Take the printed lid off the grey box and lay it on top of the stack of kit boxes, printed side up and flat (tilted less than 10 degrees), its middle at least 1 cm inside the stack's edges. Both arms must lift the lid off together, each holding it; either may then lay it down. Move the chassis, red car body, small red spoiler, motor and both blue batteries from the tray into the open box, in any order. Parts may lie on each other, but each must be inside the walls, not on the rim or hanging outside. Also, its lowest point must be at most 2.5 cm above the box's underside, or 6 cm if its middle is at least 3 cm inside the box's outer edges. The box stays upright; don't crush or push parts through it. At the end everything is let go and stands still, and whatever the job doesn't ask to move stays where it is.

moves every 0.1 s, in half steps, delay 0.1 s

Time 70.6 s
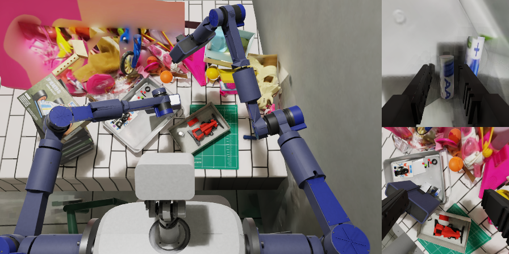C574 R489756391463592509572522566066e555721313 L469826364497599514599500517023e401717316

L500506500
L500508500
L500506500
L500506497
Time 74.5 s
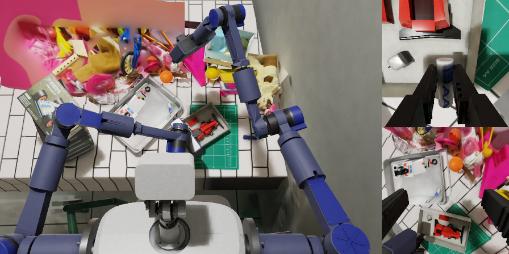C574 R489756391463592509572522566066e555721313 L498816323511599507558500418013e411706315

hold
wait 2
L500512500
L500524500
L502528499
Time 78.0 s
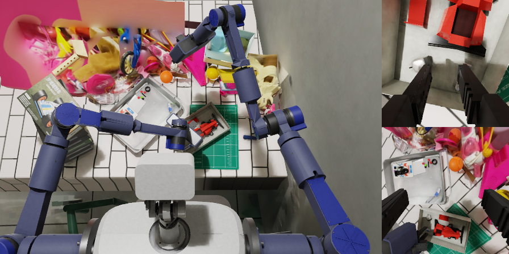C574 R489756391463592509572522566066e555721313 L495816333509598515577503437022e410707316

L464504571511448498500e487514503
L461502571511448498500e486514502
L459502571512446495500e486514502
L459502565513450494500e486512502
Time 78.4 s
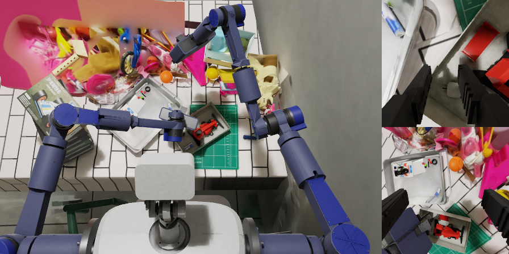C574 R489756391463592509572522566066e555721313 L487816349502597526596505474022e408710316

L459500560514454495500e489512502
L464500553512460495500e490512501
L470500542509468495500e490510501
L475500530507476496500e493506501
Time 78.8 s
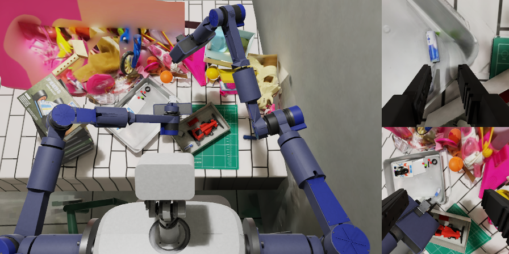C574 R489756391463592509572522566066e555721313 L479816361496594535600501508022e405712316

L486500518504486499500e497504500
L495500507e500502500
hold
hold
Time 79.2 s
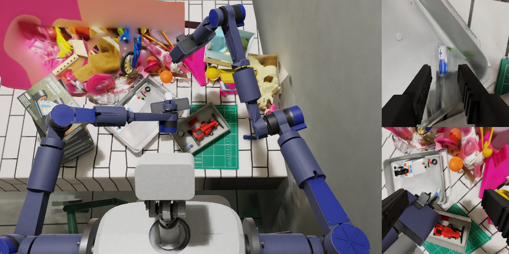C574 R489756391463592509572522566066e555721313 L476816365493593537599500517022e404714316

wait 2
L497514505e502510499
L493542514500494500500e509528495
L492548512500494500500e513532494
L494526505e503516497
L500506500
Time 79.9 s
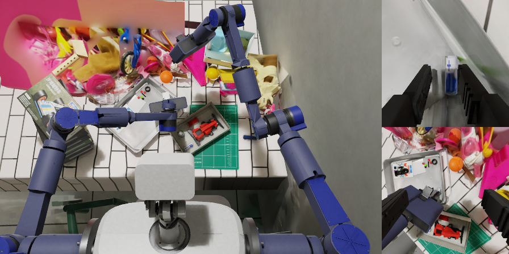C574 R489756391463592509572522566066e555721313 L473824368491593537598501521022e405718316

hold
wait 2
L506502498
L512506495
L509516498
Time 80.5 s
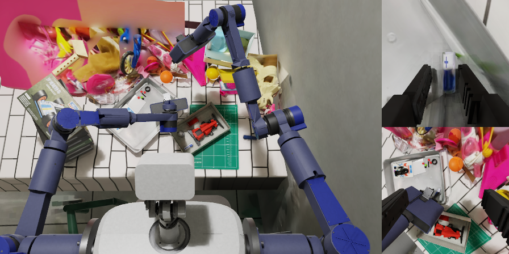C574 R489756391463592509572522566066e555721313 L475824368492593537598501521022e406719315

L502524499
L499528498
L502516499500500500484
L502504499500500500484
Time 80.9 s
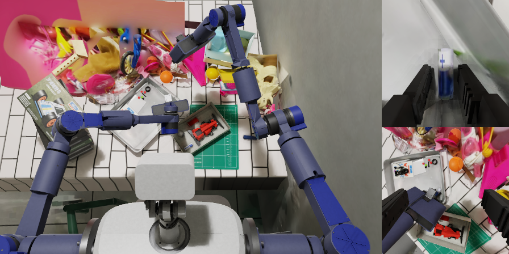C574 R489756391463592509572522566066e555721313 L475828368492593537598500520018e408721315

L500500500500500500494
L500500500500500500494
L500500500500500500494
L500482500
L500464500
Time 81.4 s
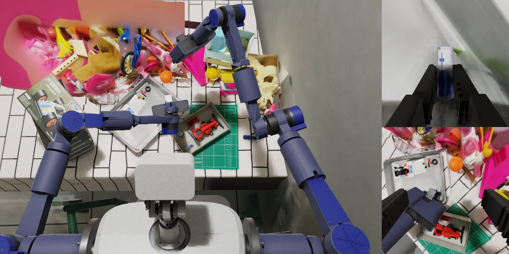C574 R489756391463592509572522566066e555721313 L475829367492593537598501520013e408721315

L500440500
L500418503
L500448503
L500486503
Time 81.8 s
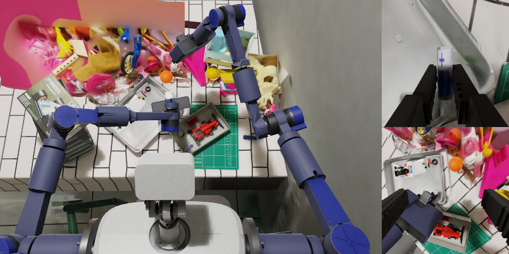C574 R489756391463592509572522566066e555721313 L477816367492592537598500520013e406714316

hold
hold
hold
L523502496502502499490e517504495
L580506488505508496490e561512484
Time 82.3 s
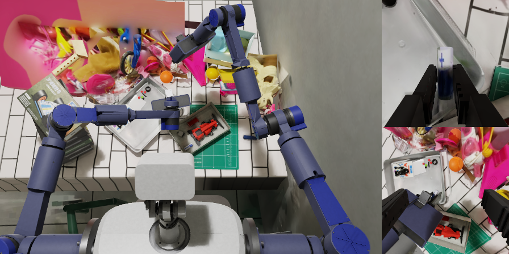C574 R489756391463592509572522566066e555721313 L477814368492592538598500520013e408713316

L643506475509514492490e604520467
L676500457511518491490e622522451
L663494450511516491490e611520448
L609492460506510492490e570512462
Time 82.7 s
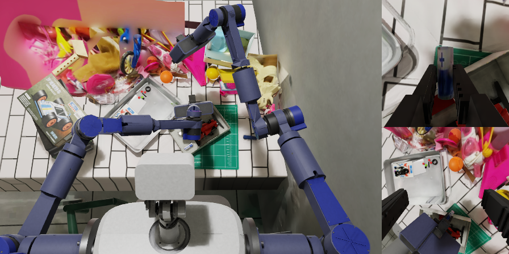C574 R489756391463592509572522566066e555721313 L506815361501590543599493511013e425716309

L544498480502504496490e526504485
L506500498
hold
hold
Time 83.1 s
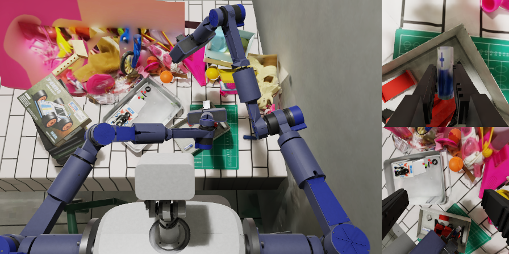C574 R489756391463592509572522566066e555721313 L517815357506589545599490507013e433718305

hold
L498512501
L497524503
L497528500
L496528498
L497516500
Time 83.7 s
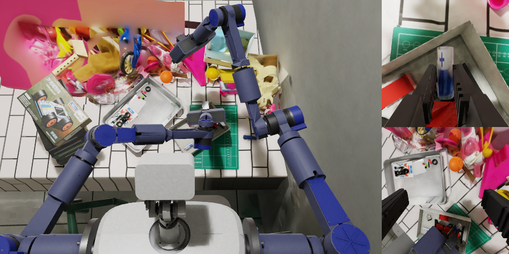C574 R489756391463592509572522566066e555721313 L516819357506589545599490507013e434720304

L500516500
L500524500
L499528498
L500528500
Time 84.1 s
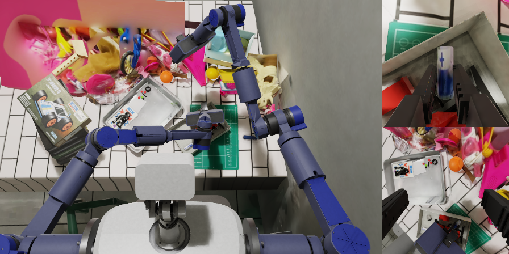C574 R489756391463592509572522566066e555721313 L515824358505589545599490508013e434724304

L502520499e502526490
L500508497500500500514e499518496
L500504497500500500510
hold
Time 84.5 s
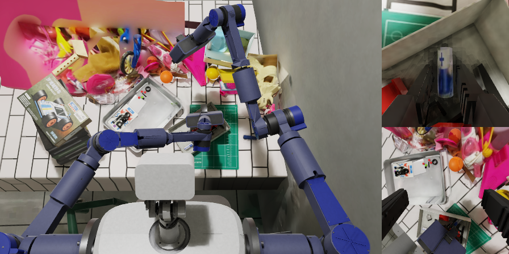C574 R489756391463592509572522566066e555721313 L515827358505589545599491507021e434727302

hold
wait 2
L500480500
L500460500
L500440503
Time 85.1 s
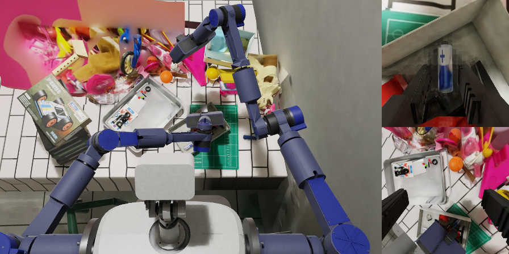C574 R489756391463592509572522566066e555721313 L515825357505589545599491507023e434726303

L498426504
L500408503500500500540
L500394503500500500540
L501396504500500500540
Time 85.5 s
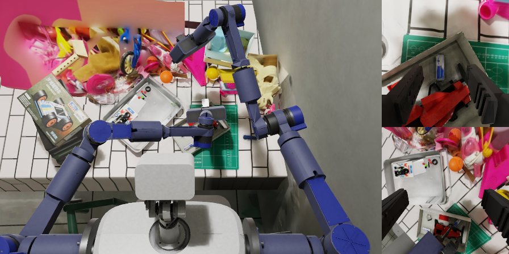C574 R489756391463592509572522566066e555721313 L516808357505589545599491507045e431715307

L500404503500500500528
L498422501500500500511
L500438503
L501468502
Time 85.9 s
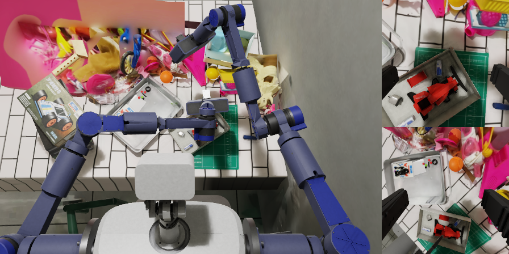C574 R489756391463592509572522566066e555721313 L516789358505589545599491507081e428705309

L498492501
hold
hold
hold
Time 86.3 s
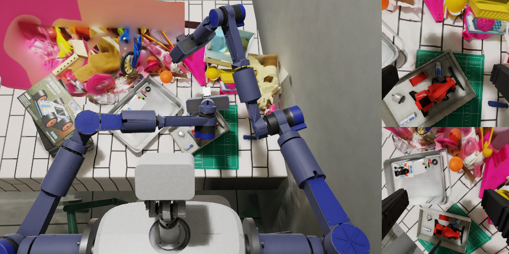C574 R489756391463592509572522566066e555721313 L516785358506589545599490507081e428702309

hold
hold
hold
hold
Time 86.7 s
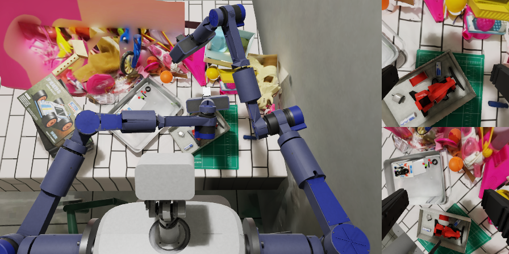C574 R489756391463592509572522566066e555721313 L516785358506589545599490507081e428702309

hold
hold
hold
hold
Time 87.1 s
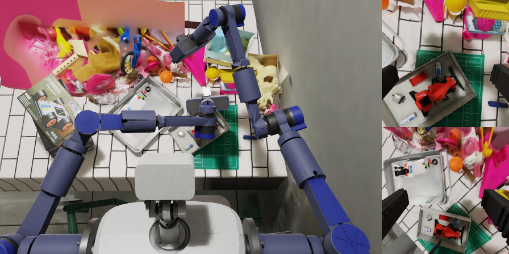C574 R489756391463592509572522566066e555721313 L516785358506589545599490507081e428702309

hold
hold
hold
hold
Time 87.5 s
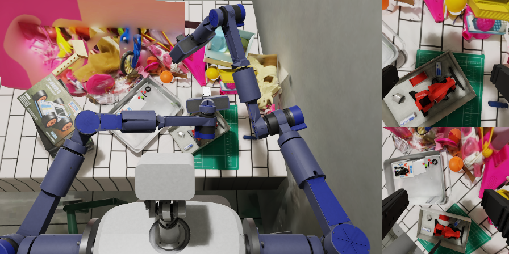C574 R489756391463592509572522566066e555721313 L516785358506589545599490507081e428702309

done
